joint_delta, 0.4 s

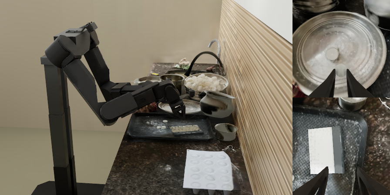R joints -42 16 34 -79 -29 -19 82, 575 -154 113, 43 9 -90, 18 -98 -1, 50. L joints 24 2 -34 82 -17 65 -72, 502 138 75, 63 41 -66, 55 -84 1, 19. Camera 558 -1768 796, -9 93 -34, 99 10 0

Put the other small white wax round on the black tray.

R500500500500500500500501 L460500443569507454498488
